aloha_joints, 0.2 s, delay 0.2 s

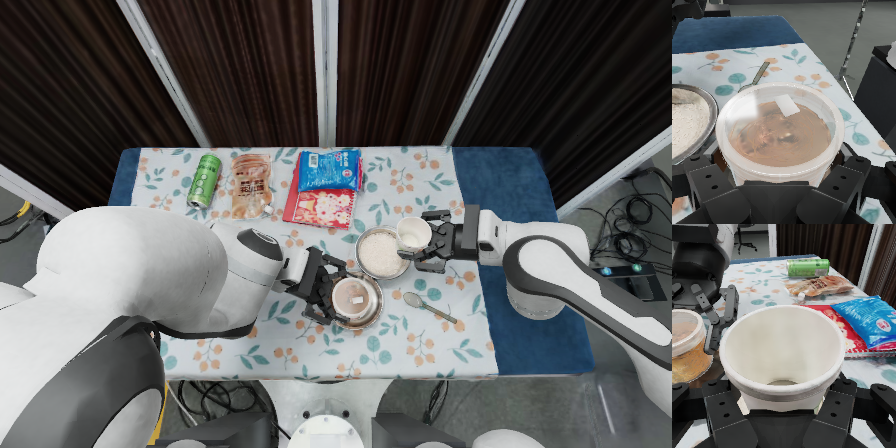R joints 81 -74 -110 -143 -16 148 -141, 471 -197 118, 19 89 -42, 98 -21 1, 59. L joints -16 22 -6 -140 -84 123 111, 348 -77 66, -23 -83 -51, -97 25 3, 78. Camera 185 -35 882, 39 -1 -92, 1 -100 2
[-0.279, 0.384, -0.110, -2.439, -1.470, 2.150, 1.941, 0.92, 1.405, -1.300, -1.912, -2.495, -0.271, 2.576, -2.469, 0.70]

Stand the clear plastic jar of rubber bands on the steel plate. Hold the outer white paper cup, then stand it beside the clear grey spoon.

[-0.277, 0.468, -0.115, -2.386, -1.521, 2.160, 2.012, 0.78, 1.410, -1.309, -1.915, -2.489, -0.267, 2.575, -2.470, 0.69]
